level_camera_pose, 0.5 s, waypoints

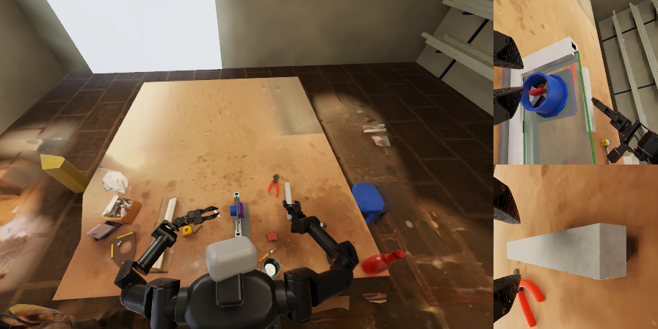R 306 1241 657, 4 64 77, -100 1 4, 60. L -198 1152 541, 85 30 43, 35 30 -89, 20. Camera 1307, 0 78 63, 100 1 0
R577810414504564577400501504060 L451788385585530543535530411020

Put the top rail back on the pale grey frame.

R576818420504564577400500504060 L451788385585530543535530411021
